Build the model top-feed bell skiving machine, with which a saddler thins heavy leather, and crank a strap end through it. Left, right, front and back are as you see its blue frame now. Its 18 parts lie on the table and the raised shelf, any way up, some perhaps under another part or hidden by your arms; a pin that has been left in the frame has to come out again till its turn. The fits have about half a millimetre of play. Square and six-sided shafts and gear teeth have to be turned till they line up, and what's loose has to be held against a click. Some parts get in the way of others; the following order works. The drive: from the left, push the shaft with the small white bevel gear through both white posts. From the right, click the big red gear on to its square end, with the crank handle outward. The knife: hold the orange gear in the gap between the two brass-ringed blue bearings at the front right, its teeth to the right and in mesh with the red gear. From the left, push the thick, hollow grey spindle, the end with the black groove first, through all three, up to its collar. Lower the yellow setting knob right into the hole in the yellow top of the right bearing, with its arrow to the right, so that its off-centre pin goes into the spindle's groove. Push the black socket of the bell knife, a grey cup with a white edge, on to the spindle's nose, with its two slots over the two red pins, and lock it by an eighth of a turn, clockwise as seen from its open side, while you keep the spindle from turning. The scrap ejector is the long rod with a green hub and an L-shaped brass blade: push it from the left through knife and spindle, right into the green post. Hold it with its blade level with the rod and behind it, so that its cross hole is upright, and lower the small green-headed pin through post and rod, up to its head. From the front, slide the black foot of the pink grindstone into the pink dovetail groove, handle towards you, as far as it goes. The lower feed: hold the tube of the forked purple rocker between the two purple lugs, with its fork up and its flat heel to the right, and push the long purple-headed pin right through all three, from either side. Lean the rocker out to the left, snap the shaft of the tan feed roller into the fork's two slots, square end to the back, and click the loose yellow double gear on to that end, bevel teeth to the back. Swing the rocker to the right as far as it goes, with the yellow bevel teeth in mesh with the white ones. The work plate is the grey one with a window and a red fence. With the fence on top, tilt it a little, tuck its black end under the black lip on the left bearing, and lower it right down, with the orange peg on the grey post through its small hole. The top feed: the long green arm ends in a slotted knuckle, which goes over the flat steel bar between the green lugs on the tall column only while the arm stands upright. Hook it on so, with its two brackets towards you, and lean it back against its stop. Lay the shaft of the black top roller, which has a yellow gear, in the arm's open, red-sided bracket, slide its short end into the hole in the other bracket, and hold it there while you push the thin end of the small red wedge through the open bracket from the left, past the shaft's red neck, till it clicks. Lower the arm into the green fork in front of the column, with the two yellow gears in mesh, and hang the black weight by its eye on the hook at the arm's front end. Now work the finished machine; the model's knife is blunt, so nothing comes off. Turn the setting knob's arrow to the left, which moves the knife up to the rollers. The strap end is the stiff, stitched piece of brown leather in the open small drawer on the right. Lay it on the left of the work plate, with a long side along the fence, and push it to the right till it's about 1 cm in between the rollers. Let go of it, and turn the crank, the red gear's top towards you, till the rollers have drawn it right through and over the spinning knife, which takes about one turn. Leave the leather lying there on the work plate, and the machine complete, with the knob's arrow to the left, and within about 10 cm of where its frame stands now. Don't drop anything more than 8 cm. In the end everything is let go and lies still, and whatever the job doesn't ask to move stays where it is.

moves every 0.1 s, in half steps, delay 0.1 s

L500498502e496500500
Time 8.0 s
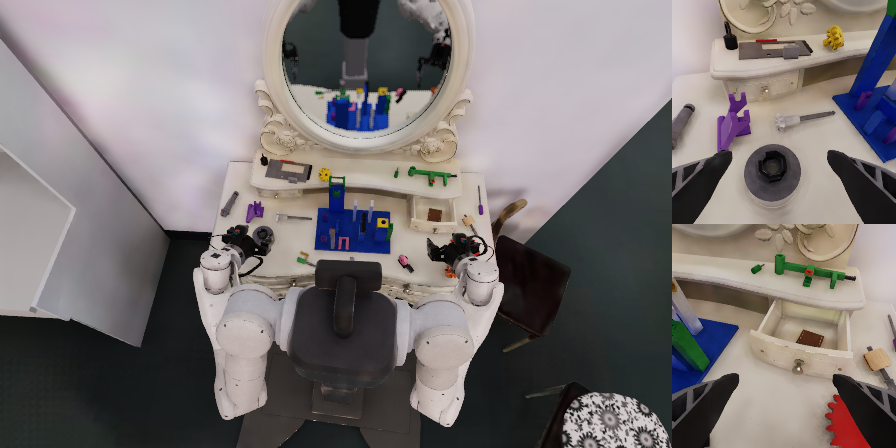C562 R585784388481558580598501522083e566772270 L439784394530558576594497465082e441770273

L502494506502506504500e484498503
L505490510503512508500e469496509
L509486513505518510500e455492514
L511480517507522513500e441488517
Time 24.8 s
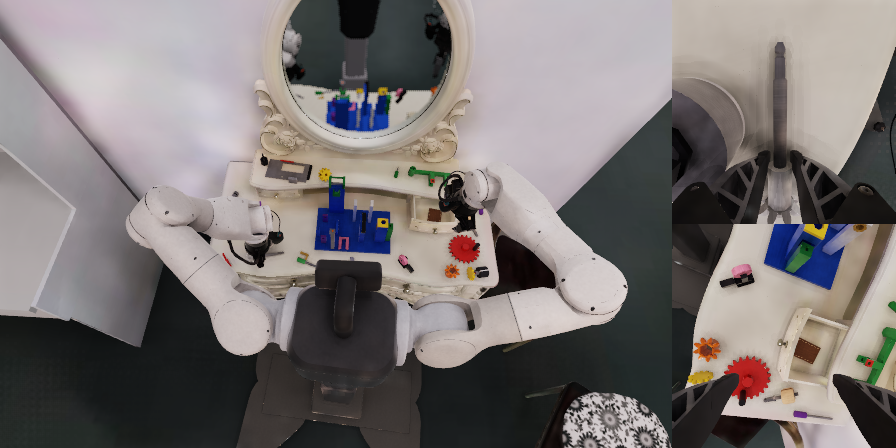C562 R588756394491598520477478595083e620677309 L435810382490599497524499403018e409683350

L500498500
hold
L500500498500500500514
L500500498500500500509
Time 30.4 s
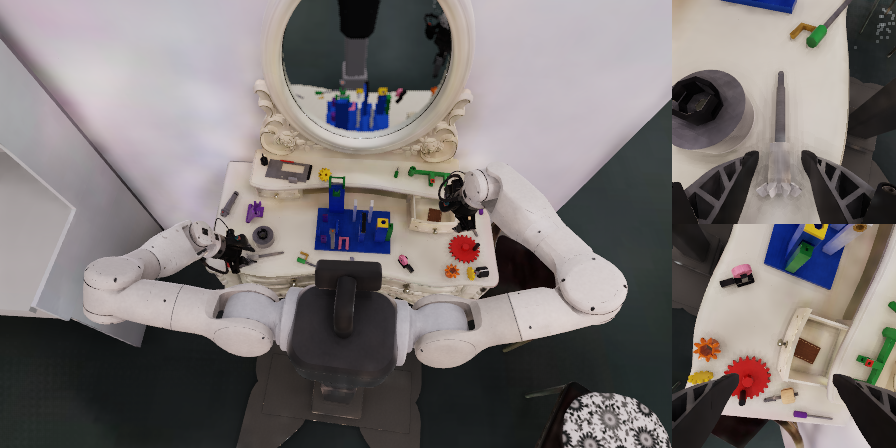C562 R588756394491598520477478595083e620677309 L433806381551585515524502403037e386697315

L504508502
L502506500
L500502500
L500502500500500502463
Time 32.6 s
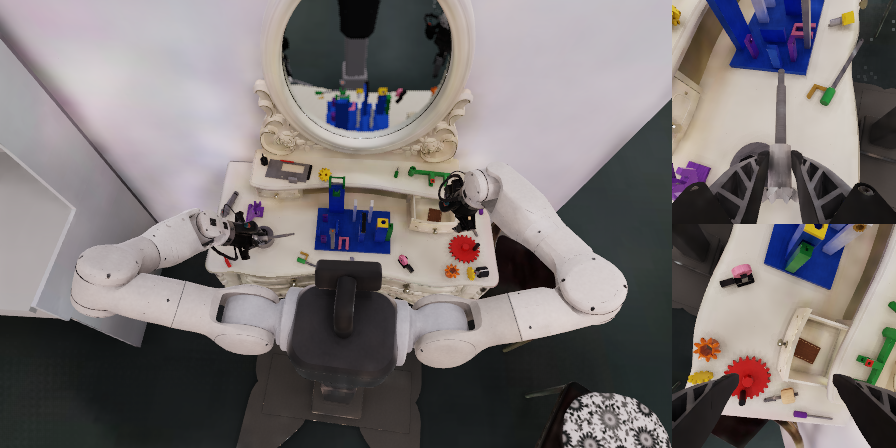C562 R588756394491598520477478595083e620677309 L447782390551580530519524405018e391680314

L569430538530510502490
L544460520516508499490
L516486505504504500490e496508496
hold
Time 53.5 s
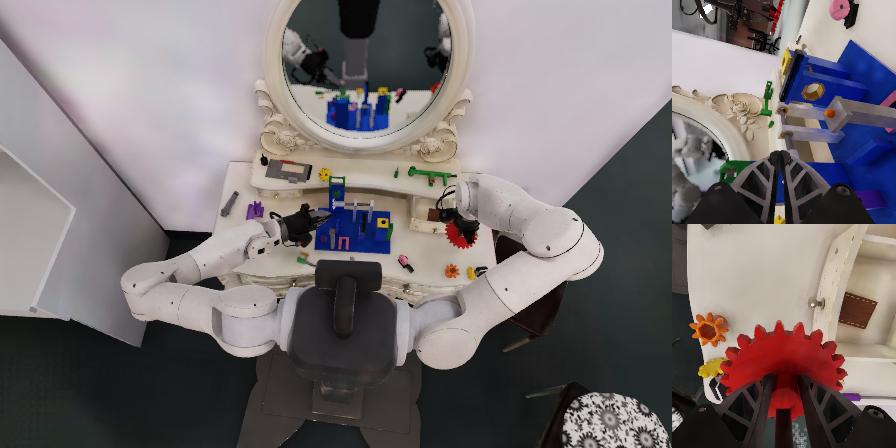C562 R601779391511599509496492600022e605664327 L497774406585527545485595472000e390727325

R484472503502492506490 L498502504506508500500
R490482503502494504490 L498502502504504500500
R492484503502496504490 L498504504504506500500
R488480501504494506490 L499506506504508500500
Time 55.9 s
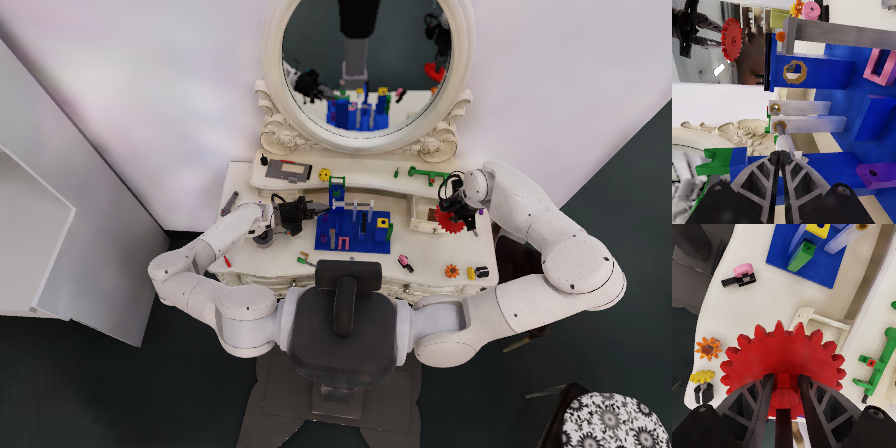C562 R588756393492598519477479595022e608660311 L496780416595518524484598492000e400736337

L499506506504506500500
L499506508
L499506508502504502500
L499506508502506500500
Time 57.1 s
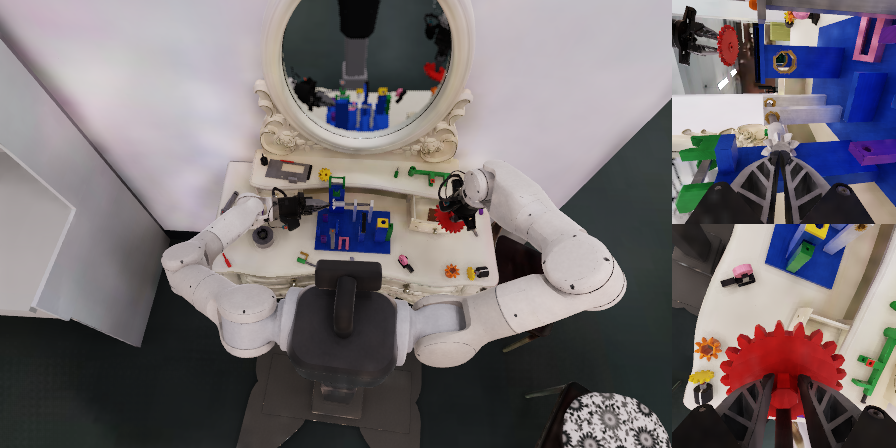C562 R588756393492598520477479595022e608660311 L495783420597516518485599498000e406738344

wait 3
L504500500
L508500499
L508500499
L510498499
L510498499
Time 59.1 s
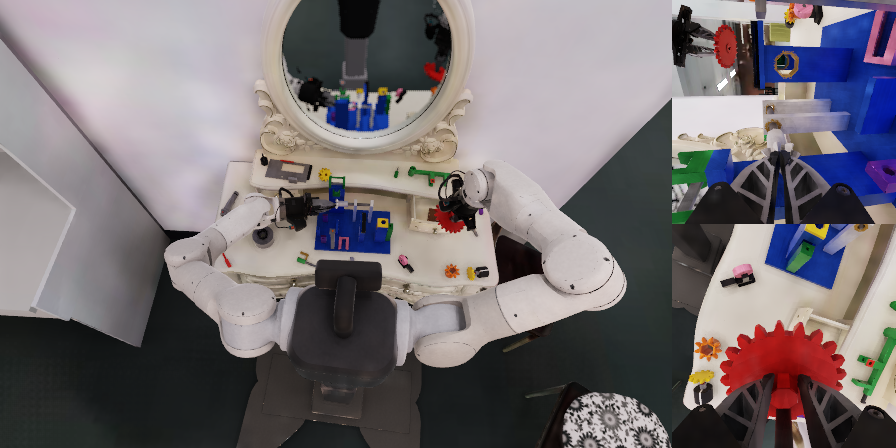C562 R588756393492598520477479595022e608660311 L501783420597516517484599498000e407736346

L508500497e501488510
L508496499
L510496499
L510498499
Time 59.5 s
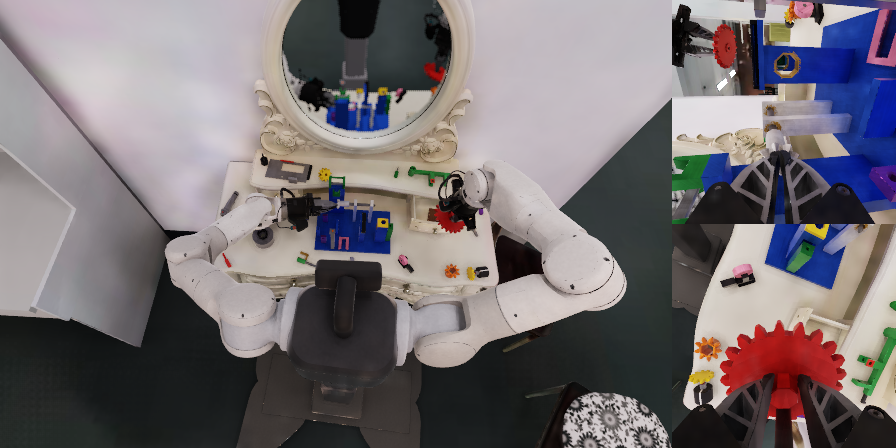C562 R588756393492598520477479595022e608660311 L503783419597516517484599498000e407735347

L510500499
L510500499
L510500499
L508500499
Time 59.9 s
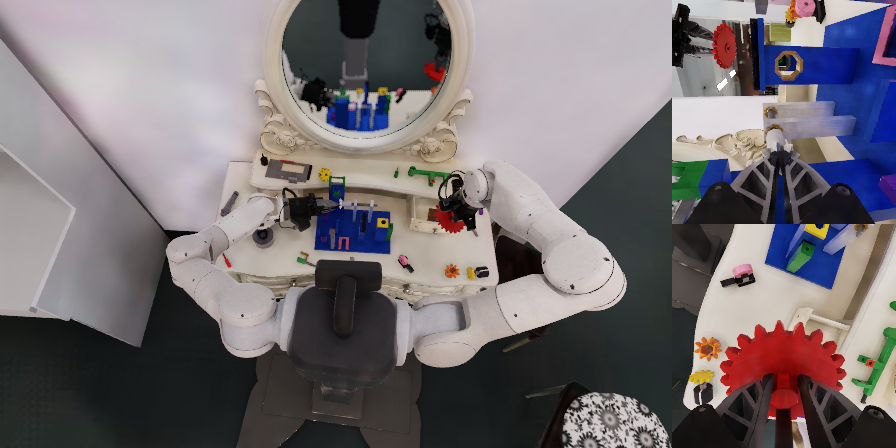C562 R588756393492598520477479595022e608660311 L504783419597516517484599498000e408736348

L506500500
L506500500
L508500499
L508500497
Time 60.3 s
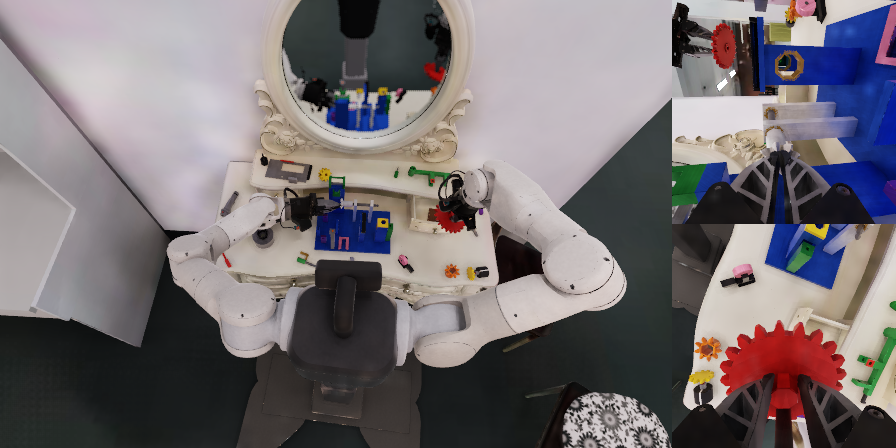C562 R588756393492598520477479595022e608660311 L505783419597516517484599498000e408736348

L506500498
L506500500
L508500499
L508500499
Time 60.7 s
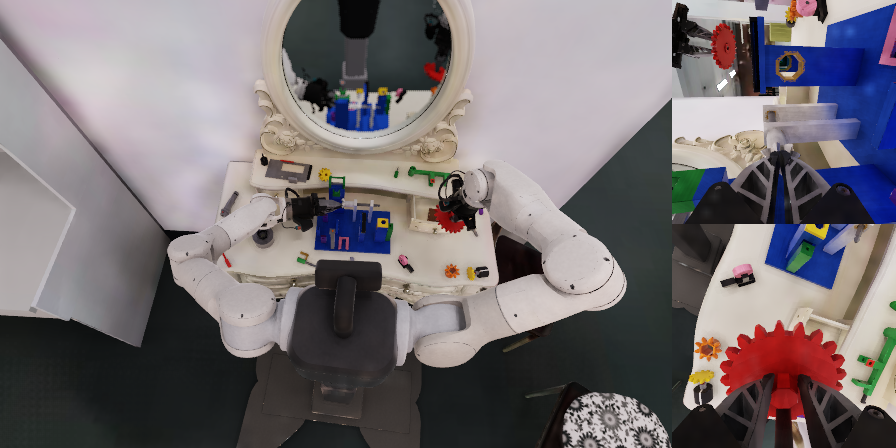C562 R588756393492598520477479595022e608660311 L506783419597516517484599498000e408736348

L510498497
L510498497e503492508
L500500500
L500500500500500500500
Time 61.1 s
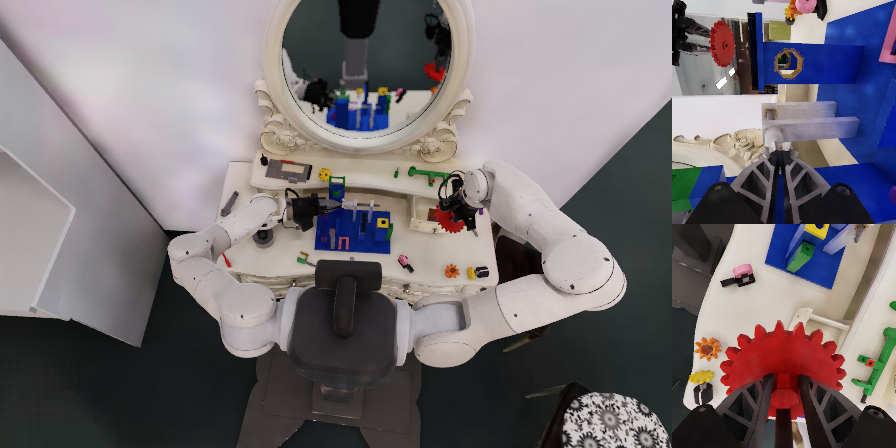C562 R588756393492598520477479595022e608660311 L506783420597516518484599498000e408735349

hold
hold
hold
hold
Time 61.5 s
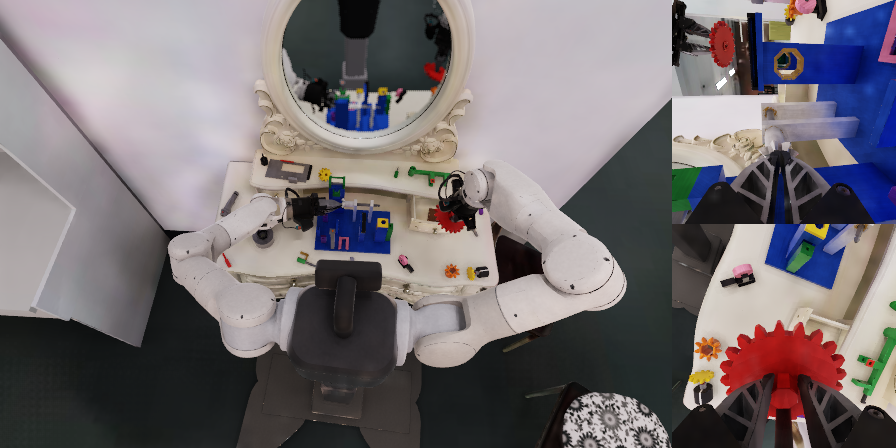C562 R588756393492598520477479595022e608660311 L506783420597516518484599498000e408735349

R504498504504500502490e505504494
R519494514511502507490e515512483
R538488525517506513490e528526470
R559484535524508518490e539540461
R570484540530508524490e546556452
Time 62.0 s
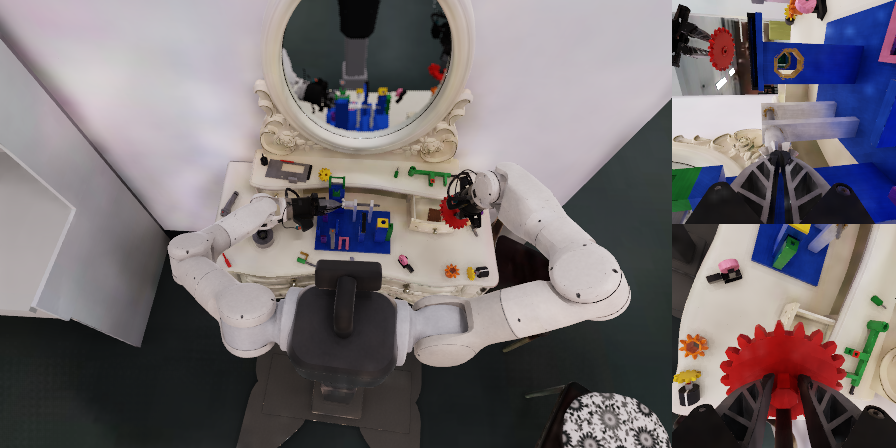C562 R594754398484594531481466592022e613666306 L506783420597516518484599498000e408735349

R578492542533510529490e550574450
R573504538535508533490e550592454
R561520535537504535490e547608460
R537536533535500537490e540620475
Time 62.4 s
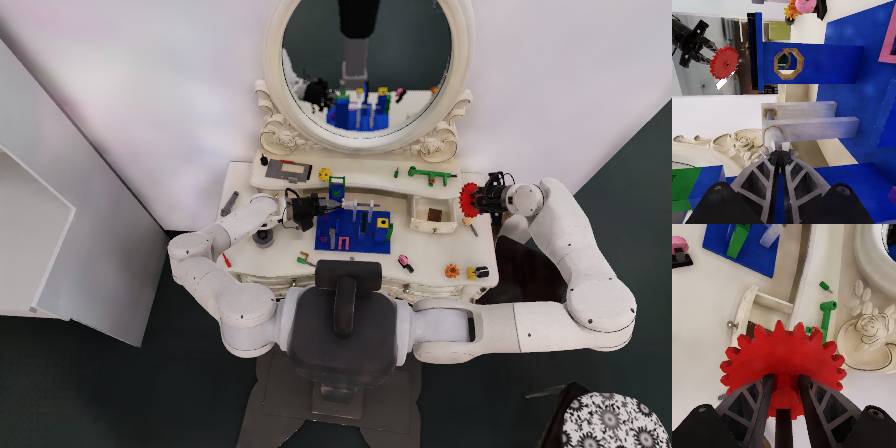C562 R607754407465577554495441581022e622683298 L506783420597516518484599498000e408735349

R503550536533494539490e530628494
R467560539532486542490e519630516
R427564540529478540490e505628538
R395558539527472538490e492618555
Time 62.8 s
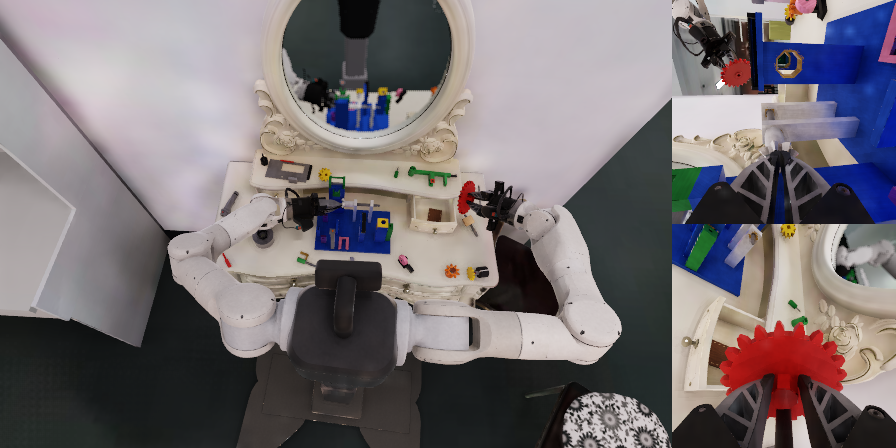C562 R601765414441549564507424565022e627708300 L506783420597516518484599498000e408735349

R367546537523466534490e482604570
R352534530521462530490e473586581
R345520523518460527490e467566585
R353510512516460521490e463548583
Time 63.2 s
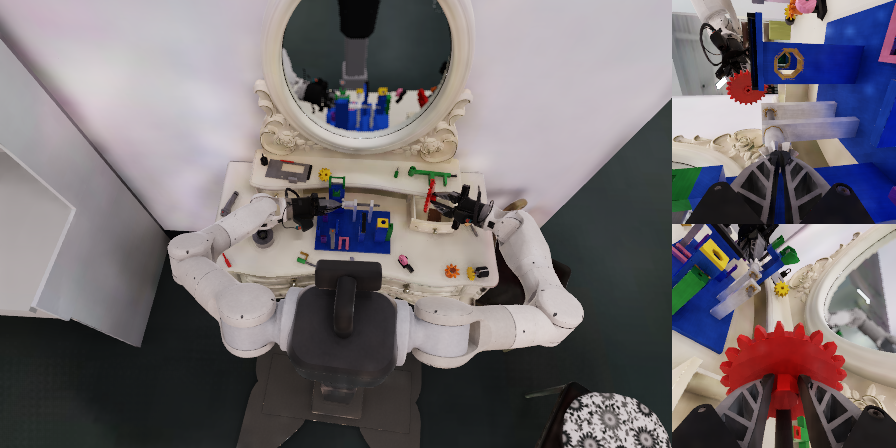C562 R571773420416524549509417555022e623726313 L506783420597516518484599498000e408735349

R370500503513464515490e464534575
R395496497511468511490e467522561
R423496494507476507490e474512548
R455496496504482506490e481504536
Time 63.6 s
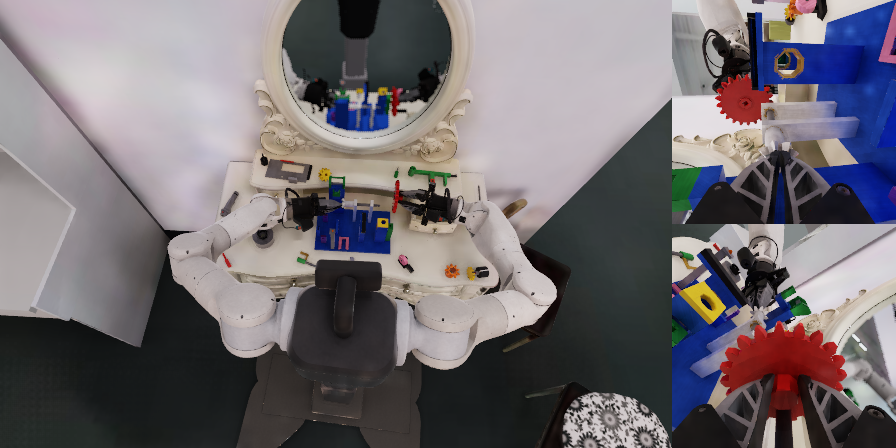C562 R549772420407514533505414550022e617733324 L506783420597516518484599498000e408735349

R482500497504488504490e488498527
R498500500502492504490e492494523
R500502500502492504490e492494521
R500502498502492504490e492494521
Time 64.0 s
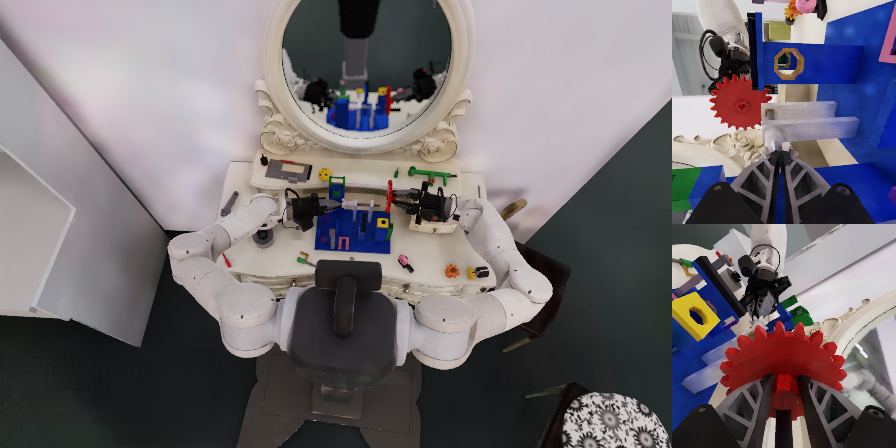C562 R547772419406514531503413550022e616734326 L506783420597516518484599498000e408735349

R500502500502492504490e492492521
R498510498500500500490
R498518498
R498522500
R500518502
R500516500
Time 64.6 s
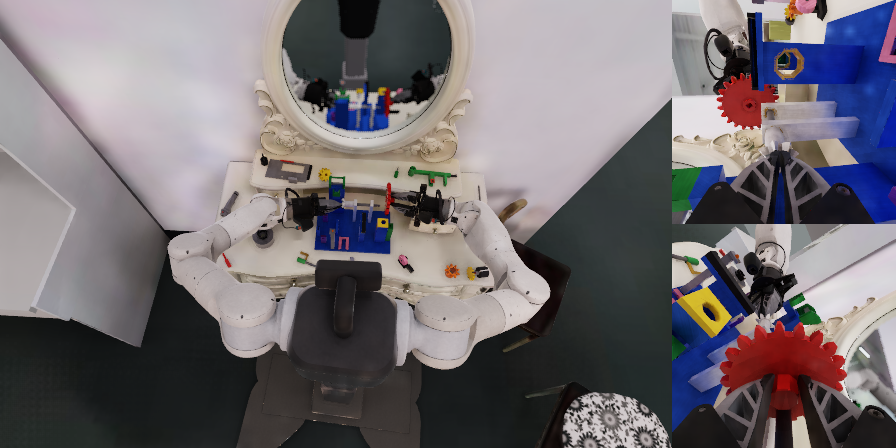C562 R546776419406515531503413550022e615736326 L506783420597516518484599498000e408735349

R502514500
R502514500
R500512502
R500514500
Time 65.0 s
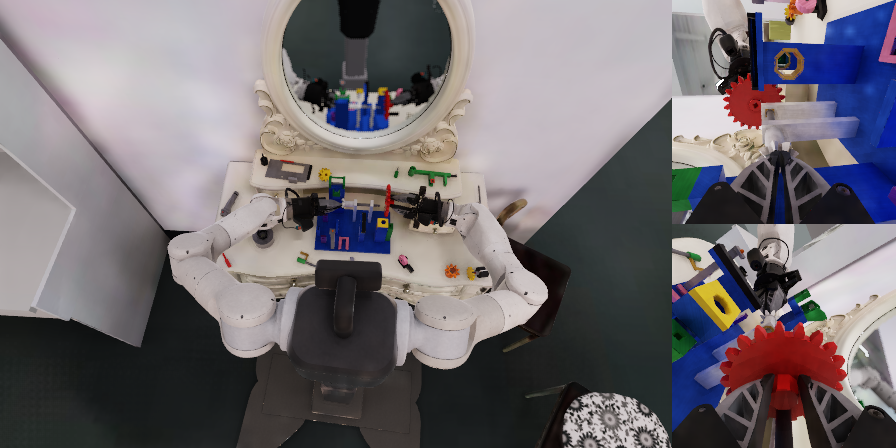C562 R546778419407515532504413550022e614737326 L506783420597516518484599498000e408735349

R500512500
R502506502
R502506500
R500506500
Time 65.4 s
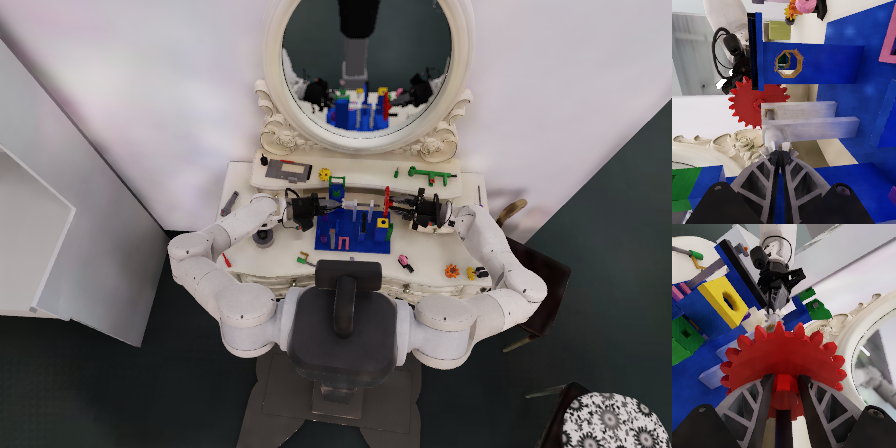C562 R545780419406514532504413550022e614736327 L506783420597516518484599498000e408735349

R500510500
R500510500
R500510500
R500508500e500472522
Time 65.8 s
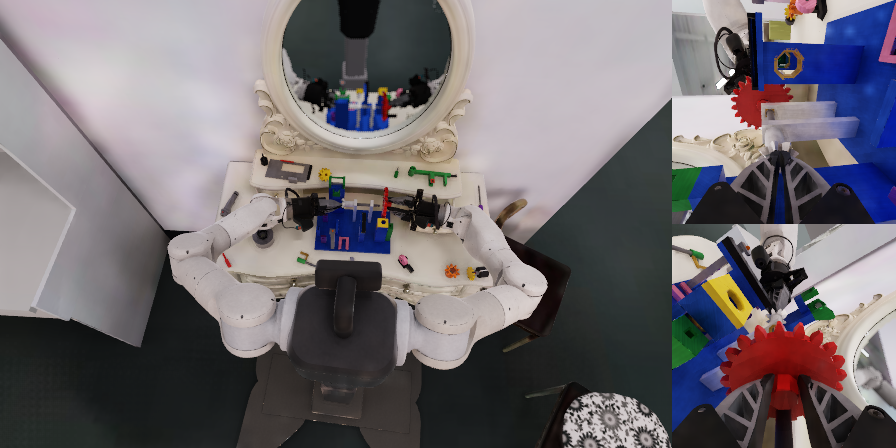C562 R544782419406514532504413550022e614733329 L506783420597516518484599498000e408735349

R498508500e500472524
R498512498
R496508498
R500504500
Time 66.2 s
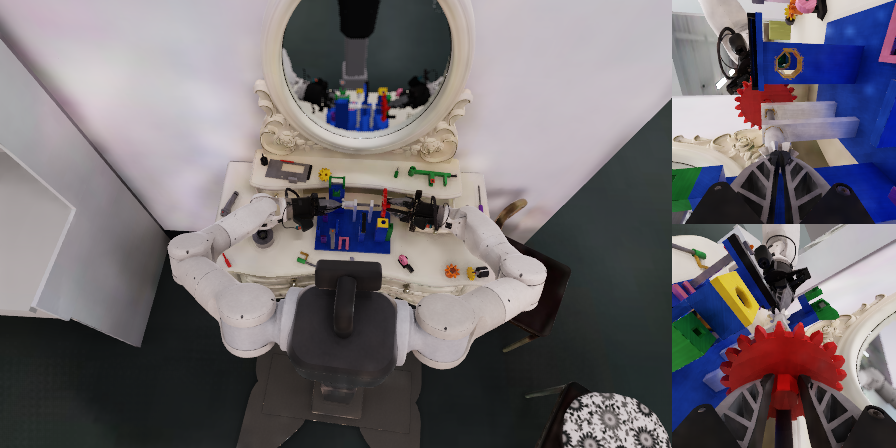C562 R543783418406514531504413550022e614730332 L506783420597516518484599498000e408735349

hold
hold
hold
hold
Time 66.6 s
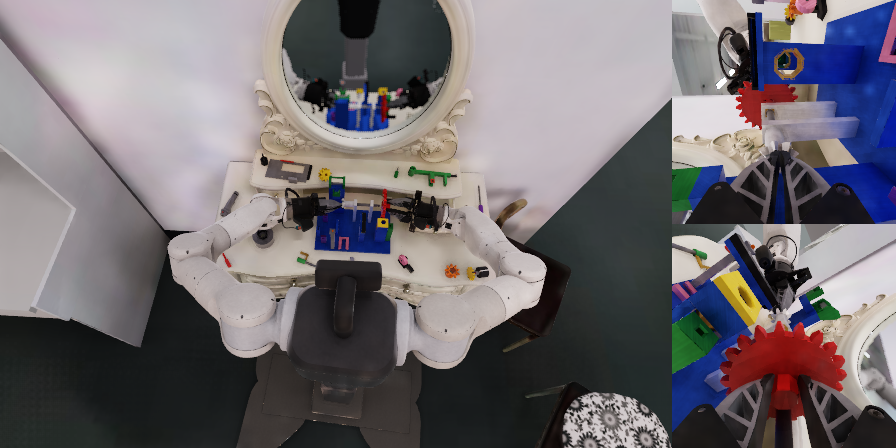C562 R544783418406514531504413550022e614729333 L506783420597516518484599498000e408735349

hold
Re500508494
Re501510492
Re501512492
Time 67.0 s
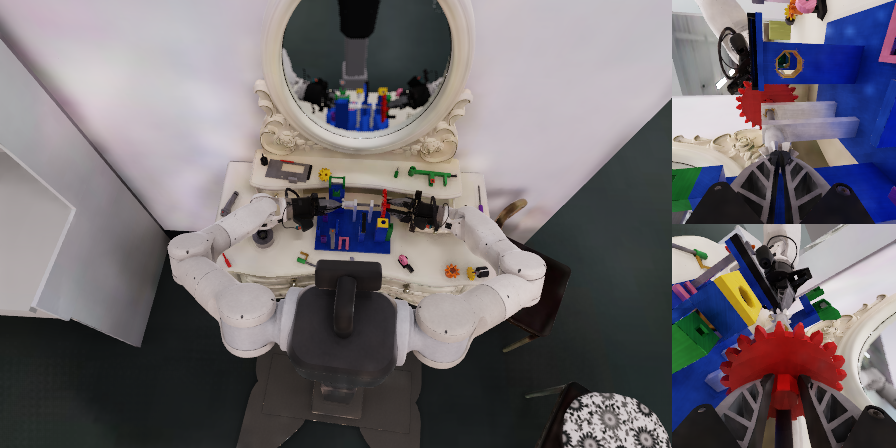C562 R544783418406514531504413550022e614728334 L506783420597516518484599498000e408735349

Re501512492
R498500498
R494500495
R492500495500498500490
R496502494
R498502496
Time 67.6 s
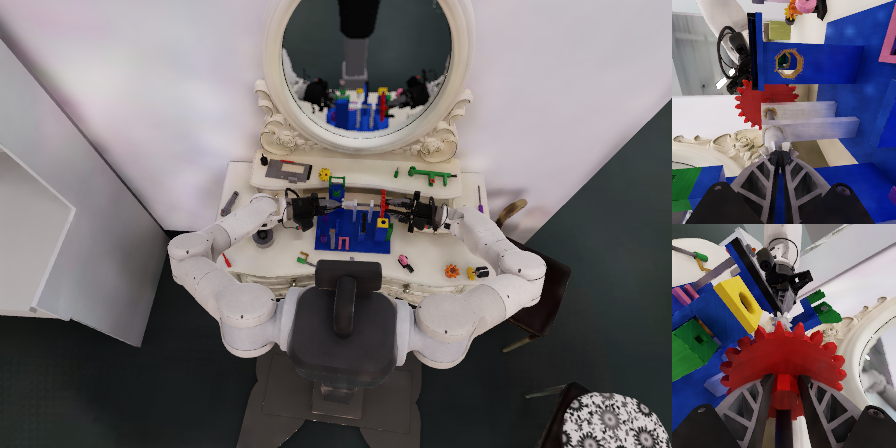C562 R542783418406514530503413550022e614728334 L506783420597516518484599498000e408735349

hold
hold
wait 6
R502500500502498500490
R502500502502496502490
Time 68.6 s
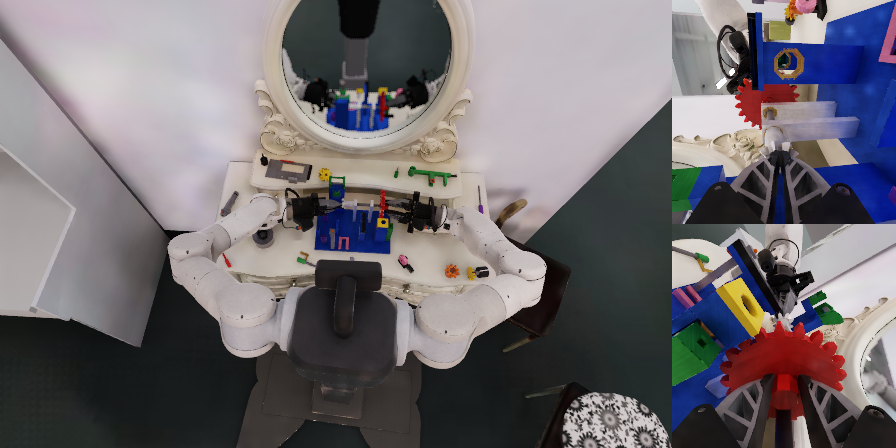C562 R542783417406514530503413549022e614727335 L506783420597516518484599498000e408735349

hold
hold
hold
Re501508492
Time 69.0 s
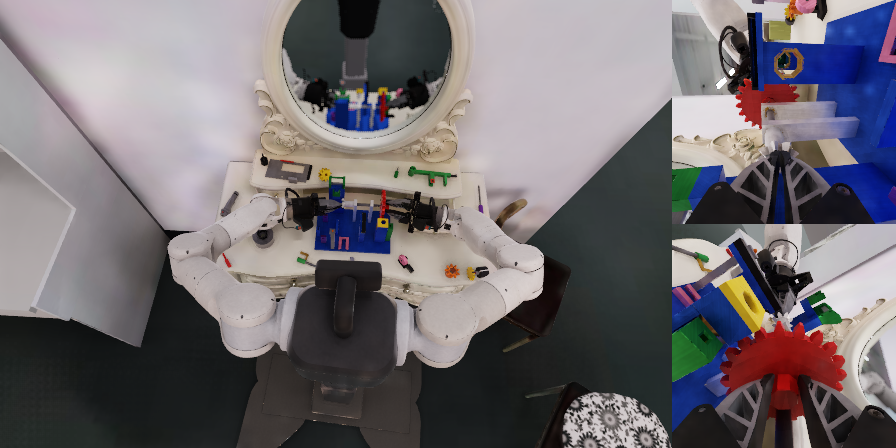C562 R543783417405513530504413549022e613724337 L506783420597516518484599498000e408735349

Re505518486
Re506520481
Re506522481
Re506522481
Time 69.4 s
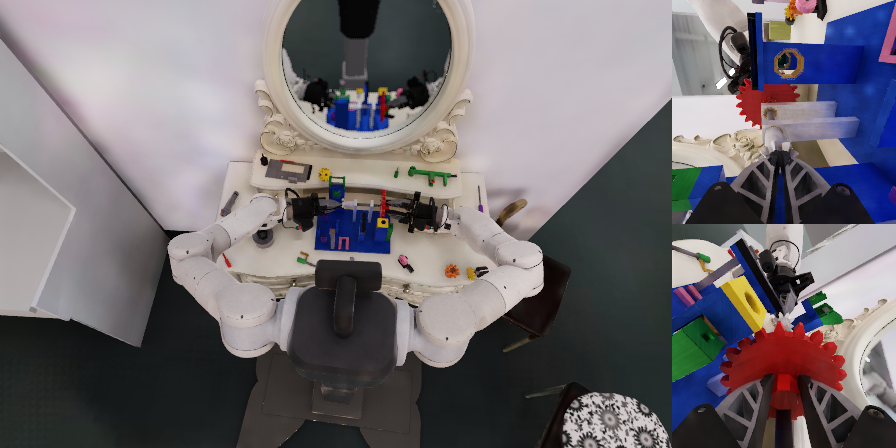C562 R542783417405513529503413549022e612723339 L506783420597516518484599498000e408735349

Re506522481
Re506522481
R500498498
hold
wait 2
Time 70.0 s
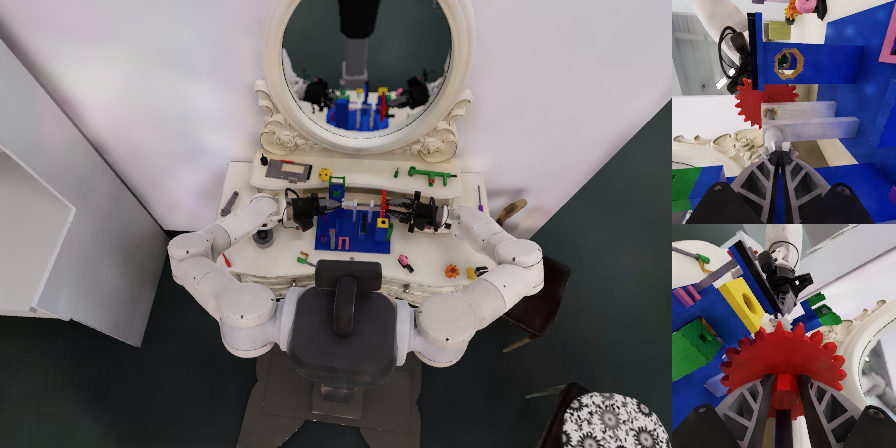C562 R542783417405513529503413549022e612722339 L506783420597516518484599498000e408735349

hold
hold
hold
hold
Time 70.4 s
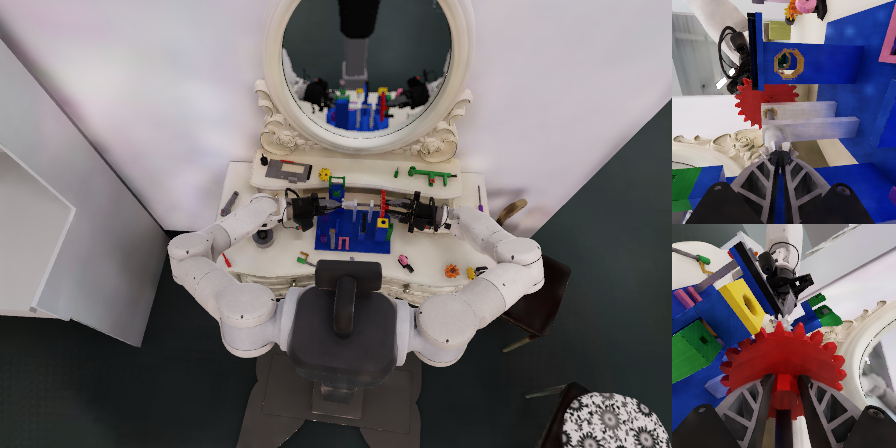C562 R542783417405513529503413549022e612721340 L506783420597516518484599498000e408735349

R500500498
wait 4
R500502500
R498502500
R496502500
R494500500
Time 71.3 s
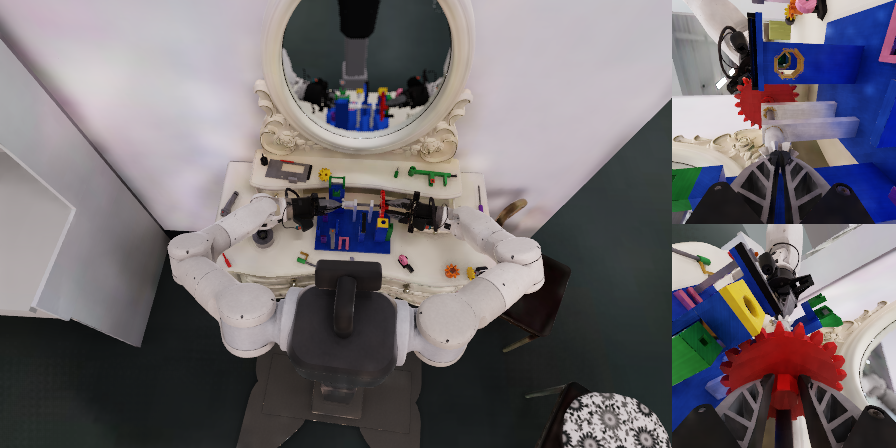C562 R542783417405513529503413549022e612721340 L506783420597516518484599498000e408735349

R492500501
R492500501
R490500501
R490500499
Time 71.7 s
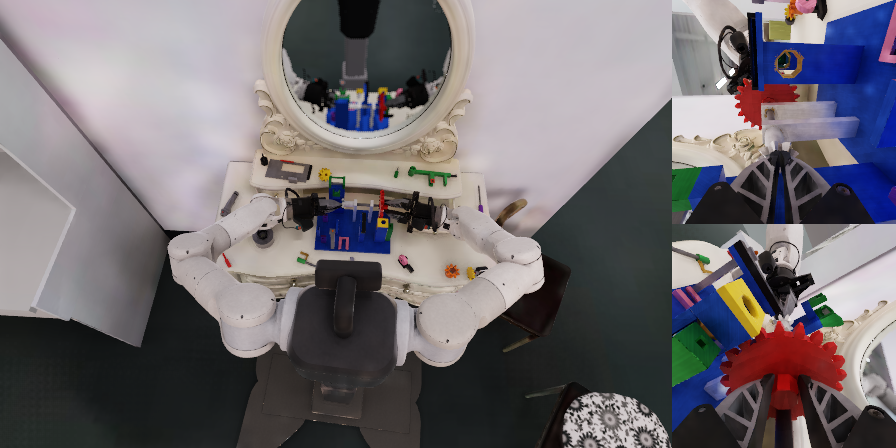C562 R541783417405513529503413549022e612721340 L506783420597516518484599498000e408735349

R490500499
R490500499
R490500499
R490500497
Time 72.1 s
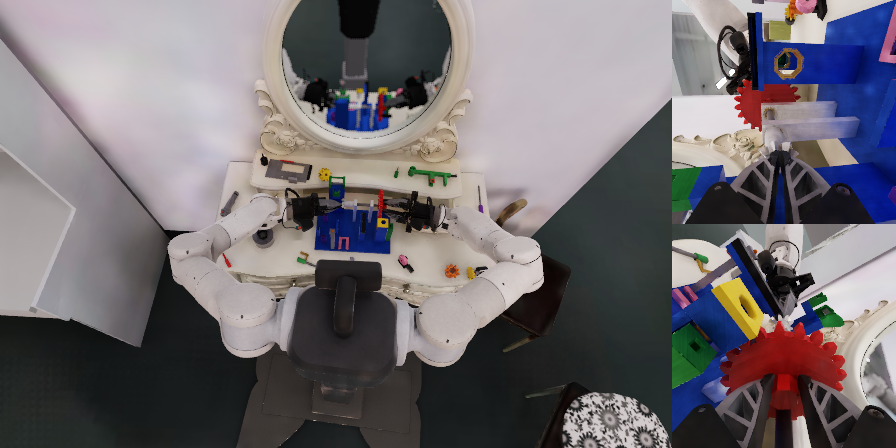C562 R540783418405513529503413549022e611721341 L506783420597516518484599498000e408735349

R490500499e495490510
R490500499e493490511
R490500497
R490500497
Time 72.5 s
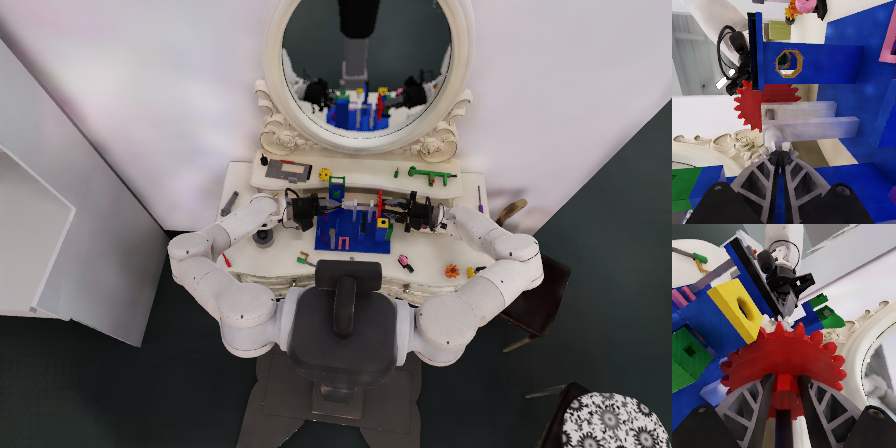C562 R539783418405513529503413549022e611720342 L506783420597516518484599498000e408735349

R488500499
R488500499
R488500497
R488500497
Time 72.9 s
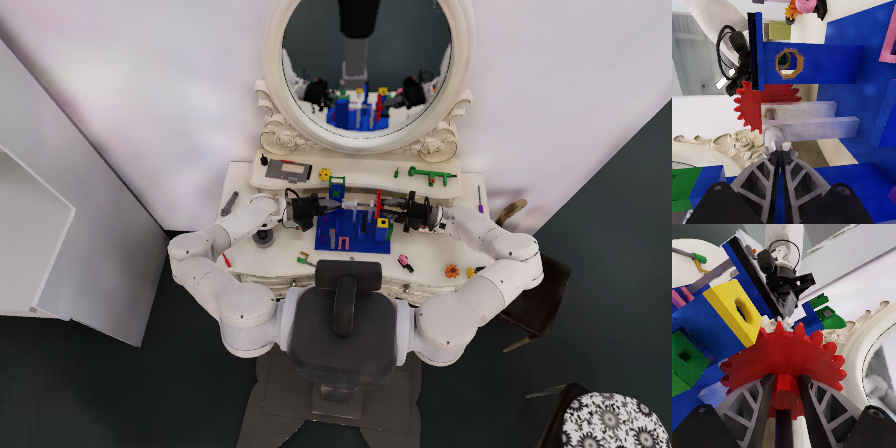C562 R538783418405513529503413549022e611720342 L506783420597516518484599498000e408735349

R488500499
R488500499
R486500497
R486500497
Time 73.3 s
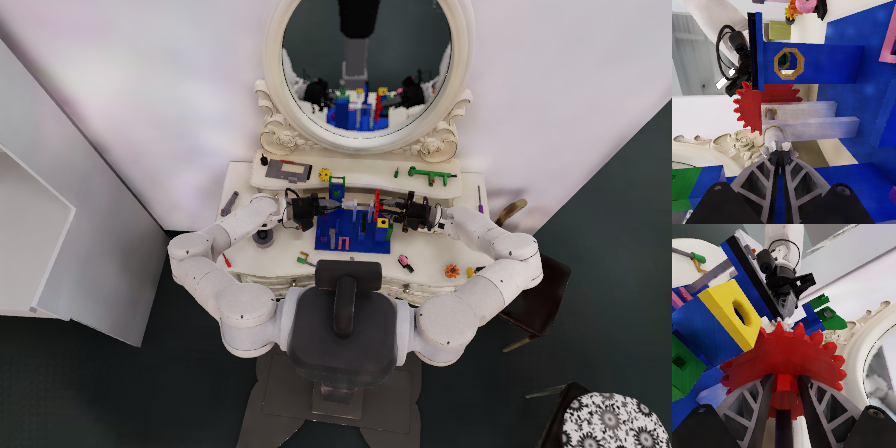C562 R537783418405513529503413549022e610720342 L506783420597516518484599498000e408735349

R490500499
R492500499
R494500499
R494500497
R494500497
R494500499
R494500499
R494500499
R494500499500498500514
R494500499500498500507
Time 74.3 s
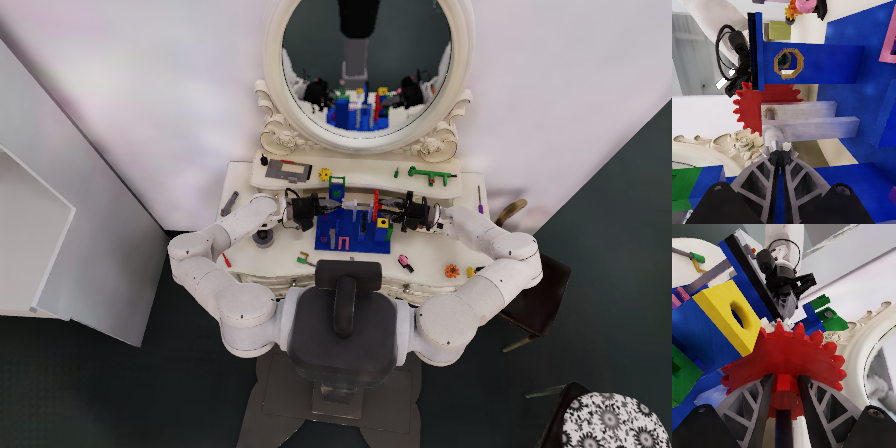C562 R536783418405513529503413549023e610720342 L506783420597516518484599498000e408735349

R496500498500500500505
hold
hold
hold
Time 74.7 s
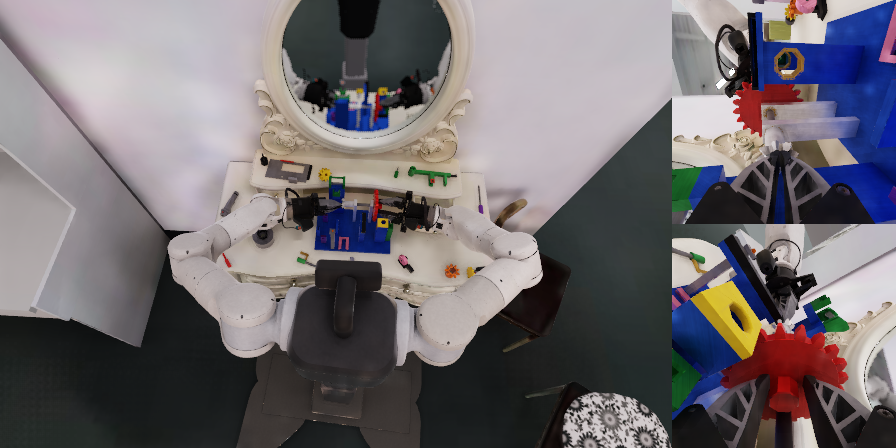C562 R536783418405513529503413549029e610720342 L506783420597516518484599498000e408735349

hold
R508498495
R517498493
R525498492
R526498496
